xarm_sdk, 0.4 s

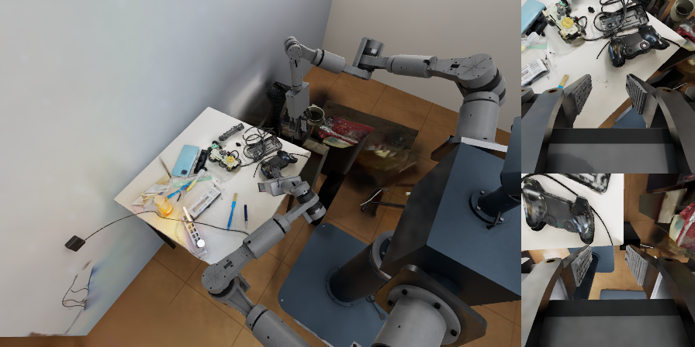R 448 -270 135, -27 10 -96, -6 -99 -8, 48. L 427 -15 118, 43 -33 -84, -65 -76 -3, 50. Camera 204 408 989, 28 -43 -86, -84 -55 0
right.set_servo_cartesian([448.3, -270.3, 135.0, -175.1, 15.7, -2.2])
right.set_gripper_position(508)
left.set_servo_cartesian([427.2, -14.8, 118.2, -177.7, -32.7, -42.0])
left.set_gripper_position(522)

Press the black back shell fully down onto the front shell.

right.set_servo_cartesian([448.3, -266.2, 131.5, -175.4, 15.5, -2.1])
right.set_gripper_position(565)
left.set_servo_cartesian([429.8, -17.9, 114.2, -178.0, -31.8, -41.2])
left.set_gripper_position(572)
